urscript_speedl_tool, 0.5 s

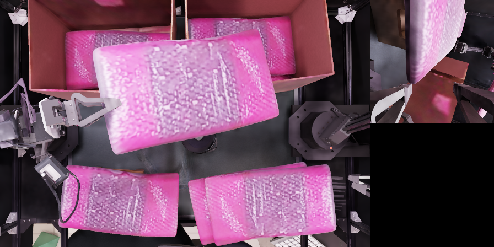R 458 685 -145, -91 40 9, -41 -90 -15, 53. L -125 456 44, 93 30 23, 31 -95 0, 30. Camera 921, 0 100 2, 100 0 0

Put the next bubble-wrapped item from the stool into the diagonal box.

speedl(in_tool([0.040, -0.058, 0.014, -0.41, 0.17, 0.13]), a=5) # right
rq_move(0) # right
speedl(in_tool([0.090, 0.024, 0.075, 0.04, 0.02, -0.01]), a=5) # left
rq_move(255) # left
